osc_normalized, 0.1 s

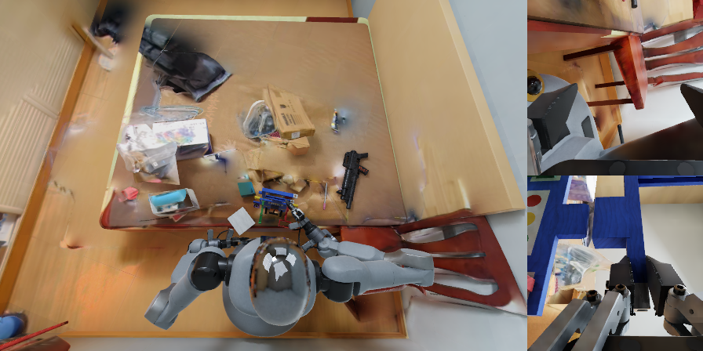R 315 -66 336, 73 69 -1, 0 1 100, 15. L 123 112 101, 24 -93 -26, -18 -31 93, 91. Camera 68 44 1454, 32 2 -95, 8 -100 1

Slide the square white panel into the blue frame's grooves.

[0.001, -0.001, 0.004, 0.000, 0.000, 0.000, 1.00, 0.003, -0.012, -0.017, -0.079, 0.073, 0.147, -0.84]
